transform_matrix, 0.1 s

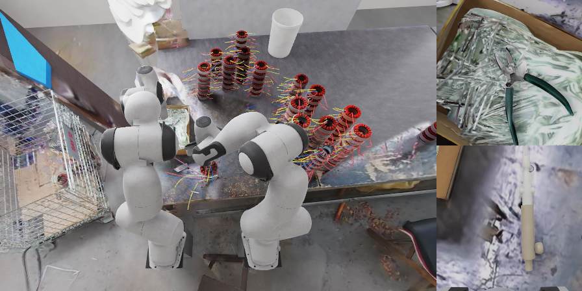R 406 45 123, 0 1 -100, 31 -95 -1, 44. L 599 293 234, -1 0 -100, -87 -50 1, 37. Camera -159 -18 1218, 48 0 -88, 0 -100 0
right matrix: 0.951 0.309 -0.004 0.406 0.309 -0.951 0.008 0.045 -0.001 -0.009 -1.000 0.123; gripper: 0.044
left matrix: 0.499 -0.867 -0.006 0.599 -0.867 -0.499 -0.002 0.293 -0.001 0.006 -1.000 0.234; gripper: 0.037

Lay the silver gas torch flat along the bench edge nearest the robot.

right matrix: 0.943 0.333 0.000 0.407 0.333 -0.943 0.000 0.046 0.000 0.000 -1.000 0.105; gripper: 0.045
left matrix: 0.499 -0.866 -0.005 0.599 -0.866 -0.499 -0.004 0.293 0.001 0.007 -1.000 0.234; gripper: 0.036
